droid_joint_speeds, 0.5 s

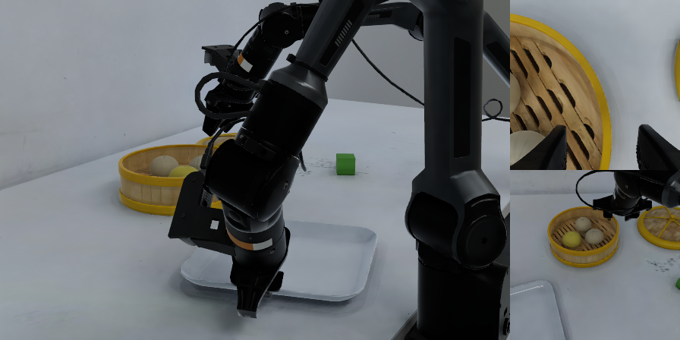R joints 34 134 -126 -21 56 43, 520 -18 101, 51 5 -86, 0 -100 -5, 41. L joints 53 95 -35 -43 63 65, 200 347 33, 29 -59 -76, -23 72 -65, 24. Camera -192 984 387, 51 -81 -29, -85 -53 0

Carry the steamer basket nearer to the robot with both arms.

[0.00, 0.00, 0.00, 0.00, 0.00, 0.00, 0.60, -1.05, -0.32, -0.35, 0.13, -0.40, -0.99, 0.68]
